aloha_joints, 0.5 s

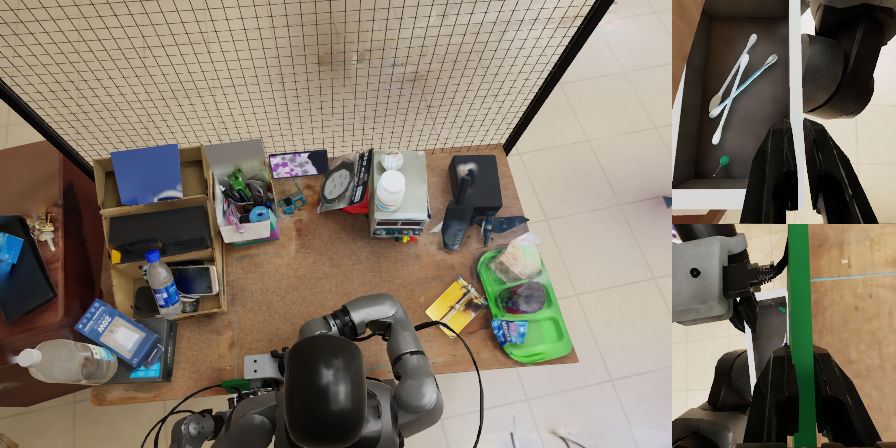R joints -80 -1 75 -12 100 53 -32, 71 155 49, -19 58 -79, 98 8 -17, 10. L joints 54 43 15 -7 6 -34 -59, -10 190 -47, 7 -65 -75, -98 -20 8, 8. Camera 2 -6 1095, 38 -1 -92, -5 -100 -1
[0.944, 0.746, 0.269, -0.125, 0.111, -0.598, -1.035, 0.10, -1.396, -0.022, 1.304, -0.214, 1.747, 0.932, -0.557, 0.13]

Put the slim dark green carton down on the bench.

[0.944, 0.746, 0.269, -0.125, 0.111, -0.598, -1.035, 0.00, -1.324, 0.006, 1.260, -0.219, 1.748, 1.002, -0.599, 0.08]
